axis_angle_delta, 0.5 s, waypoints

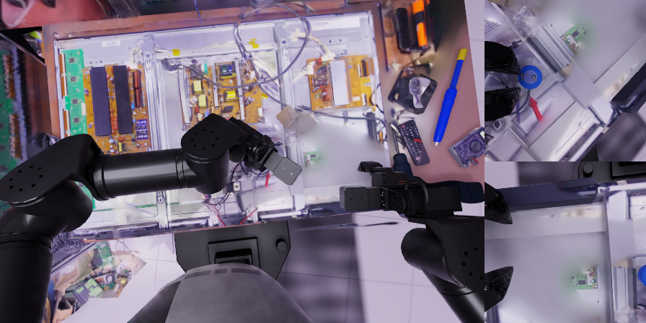R 197 -400 82, 8 -5 -100, 100 -4 8, 59. L 283 -156 39, -20 -33 -92, -75 66 -7, 17. Camera 273 -61 760, 2 -2 -100, -11 -99 2

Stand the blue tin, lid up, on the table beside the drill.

right position: 6.9 19.6 -1.1; rotation: 0.98 0.17 -0.11 14.9; gripper: 5.8
left position: 1.6 17.8 7.9; rotation: 0.78 0.09 0.62 8.1; gripper: 1.8
